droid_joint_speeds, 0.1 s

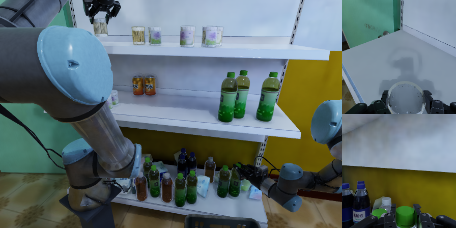R joints 110 -27 90 -57 51 -3, 607 59 229, 51 86 -7, 86 -51 0, 30. L joints -60 -58 -92 -77 120 -207, 299 655 957, 27 72 -63, 93 -36 0, 58. Camera -292 -57 908, 78 48 -40, 52 -86 -1

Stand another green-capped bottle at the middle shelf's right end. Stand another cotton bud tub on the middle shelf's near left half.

[0.01, -0.05, 0.07, -0.02, 0.02, 0.00, 1.00, 0.00, 0.02, 0.02, -0.03, 0.00, 0.00, 0.79]
